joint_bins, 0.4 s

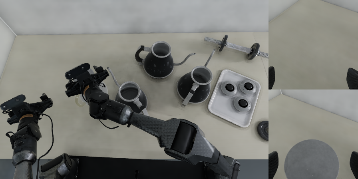R joints 68 128 -116 -50 40 62, 335 229 235, 72 46 -52, 55 -84 1, 98. L joints 30 55 -19 -6 3 5, 238 441 180, 71 42 -57, 51 -86 0, 98. Camera 4 -2 869, 40 4 -92, 3 -100 -3

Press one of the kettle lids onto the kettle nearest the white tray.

128 128 128 128 128 128 255 128 128 128 128 128 128 253
